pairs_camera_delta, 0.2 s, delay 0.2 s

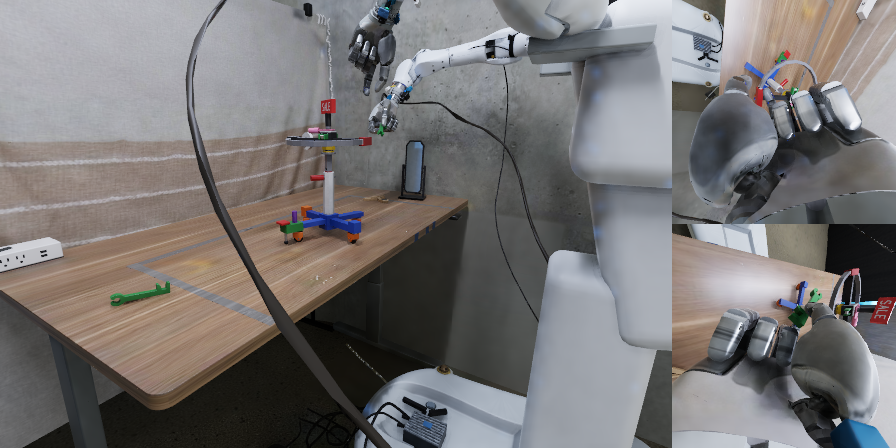R 153 -328 1245, 7 65 -76, 43 -71 -56, 8, tips -44 -153 230, -43 -166 229, -20 -142 134, 1 -143 131, 21 -149 123. L 87 -322 888, -22 97 -12, -59 -4 80, 23, tips -64 149 218, -63 181 219, -32 149 122, -11 151 120, 9 157 112. Camera 329, 0 -96 -27

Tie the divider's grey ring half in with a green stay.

R: position x=-53 y=-44 z=-57 rotation rx=+23.5 ry=-19.9 rz=+11.5 grip=-8 | L: position x=-102 y=-3 z=-67 rotation rx=+0.5 ry=-0.5 rz=-0.1 grip=+2 thumb thumb_x=+0 thumb_y=+1 thumb_z=+0 index index_x=+0 index_y=-1 index_z=+0
